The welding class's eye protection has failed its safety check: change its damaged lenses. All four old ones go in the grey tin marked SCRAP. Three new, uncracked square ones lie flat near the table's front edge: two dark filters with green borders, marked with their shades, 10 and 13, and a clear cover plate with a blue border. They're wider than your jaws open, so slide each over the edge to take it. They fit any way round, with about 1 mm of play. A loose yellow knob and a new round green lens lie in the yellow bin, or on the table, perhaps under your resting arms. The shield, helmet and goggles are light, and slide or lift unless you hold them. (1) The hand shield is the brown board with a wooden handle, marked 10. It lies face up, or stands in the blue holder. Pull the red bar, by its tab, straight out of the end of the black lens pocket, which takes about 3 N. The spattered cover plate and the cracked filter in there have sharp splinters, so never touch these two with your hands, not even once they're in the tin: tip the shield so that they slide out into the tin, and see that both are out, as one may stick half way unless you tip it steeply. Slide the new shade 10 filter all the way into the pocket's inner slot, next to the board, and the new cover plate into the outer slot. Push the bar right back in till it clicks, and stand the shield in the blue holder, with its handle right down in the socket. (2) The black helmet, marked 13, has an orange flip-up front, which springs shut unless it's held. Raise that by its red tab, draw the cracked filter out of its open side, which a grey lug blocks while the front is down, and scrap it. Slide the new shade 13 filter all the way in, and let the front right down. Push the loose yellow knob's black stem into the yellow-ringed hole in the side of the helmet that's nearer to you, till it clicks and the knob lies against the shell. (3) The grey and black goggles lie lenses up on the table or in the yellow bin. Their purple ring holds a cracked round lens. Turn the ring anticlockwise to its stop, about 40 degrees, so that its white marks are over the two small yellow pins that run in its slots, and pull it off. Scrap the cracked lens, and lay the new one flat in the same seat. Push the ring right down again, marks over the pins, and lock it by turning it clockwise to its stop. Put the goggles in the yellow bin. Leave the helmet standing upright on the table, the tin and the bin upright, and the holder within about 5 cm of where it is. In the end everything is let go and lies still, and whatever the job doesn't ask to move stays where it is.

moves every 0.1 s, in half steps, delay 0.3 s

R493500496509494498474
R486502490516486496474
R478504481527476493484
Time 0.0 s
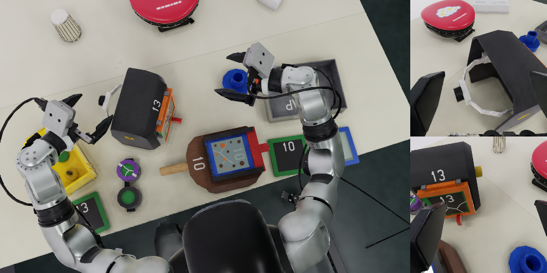C576 R509686329411535529535511593082e563684280 L443685313554536576582496443082e437682239

R474506476531472493500
R471508471534468491500
R470510468534468491500
R472512467534468491500
R473514465533466493500
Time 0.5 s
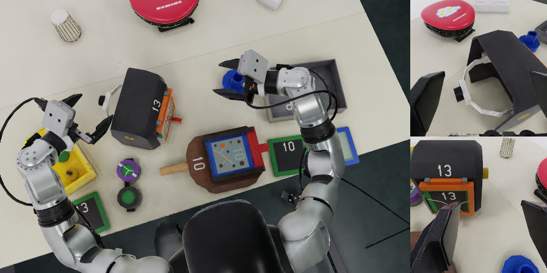C576 R506686327409534523523496597056e564685279 L443685313554536576582496443082e437682239

R475514464534466491500
R475518464534466491500
R479522465534468491500
R480520463533466493500
R483522466534468491500
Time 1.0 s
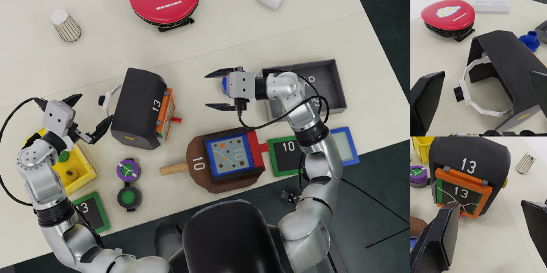C576 R501689320407535509499471596056e563687278 L443685313554536576582496443082e437682239

R483522466534468491500
R485524466534468491500
R485524466532468491500
R486524469532468491500
R486522469531468493500
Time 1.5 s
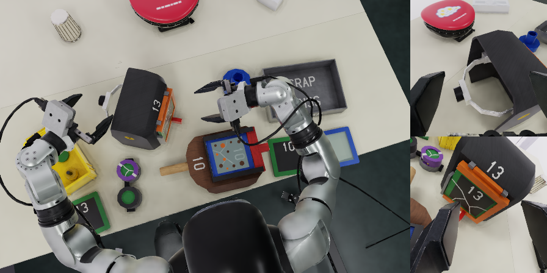C576 R496693313408539497475449582056e562688278 L443685313554536576582496443082e437682239

R488518469533466493500
R488518469533466493500
R490516472533466493500
R490516472531466493500e495486511
R491516472531466493500e494482513
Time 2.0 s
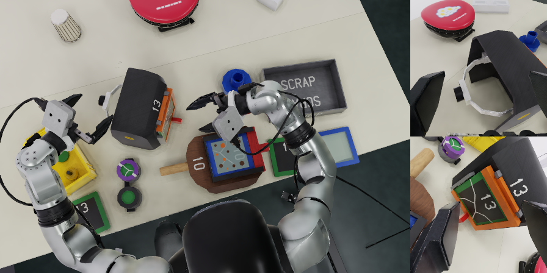C576 R494697306413547486455433560056e560689279 L443685313554536576582496443082e437682239

R492516471529466494500
R490514470529466494500
R491510472529466494500
R491510472529464494500
R493512475527464493500
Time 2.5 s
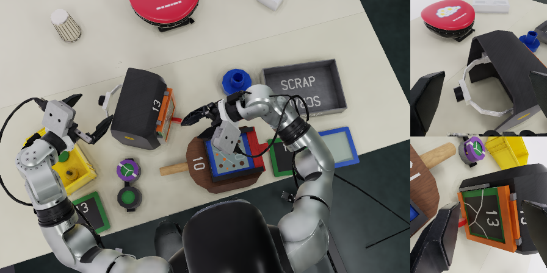C576 R491700301420555477440425529056e558687281 L443685313554536576582496443082e437682239

R491510474527464493500
R491510474528464491500e483476516
R491510474528464491500e483472516
R493512475526464491500
R493512475523464492500
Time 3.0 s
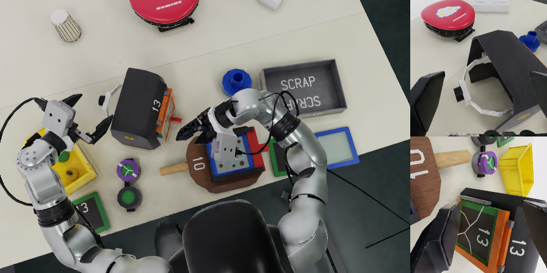C576 R489702295430564470434425495056e553685283 L443685313554536576582496443082e437682239

R490510476525464493500
R492512479526464491500
R493512481526464491500
R492514483526464491500e472476510
R494514486526464491500e472474509
